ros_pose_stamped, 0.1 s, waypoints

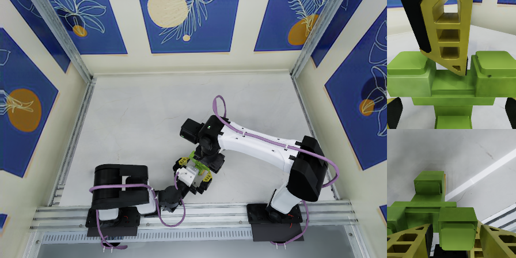R 160 -56 124, -2 1 -100, -61 -79 1, 43. L 167 -22 92, 79 -60 -12, -60 -80 0, 92. Camera -112 -6 851, 51 0 -86, -2 -100 -1
right_pose: {position: {x: 0.1601, y: -0.0562, z: 0.1244}, orientation: {x: -0.946, y: 0.323, z: 0.012, w: 0.001}}
right_gripper: {position: 0.0426}
left_pose: {position: {x: 0.1670, y: -0.0219, z: 0.0918}, orientation: {x: 0.709, y: -0.238, z: 0.630, w: 0.208}}
left_gripper: {position: 0.0920}

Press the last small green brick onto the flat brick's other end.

right_pose: {position: {x: 0.1600, y: -0.0564, z: 0.1245}, orientation: {x: -0.946, y: 0.323, z: 0.012, w: 0.001}}
right_gripper: {position: 0.0445}
left_pose: {position: {x: 0.1675, y: -0.0208, z: 0.0906}, orientation: {x: 0.710, y: -0.239, z: 0.630, w: 0.205}}
left_gripper: {position: 0.0930}
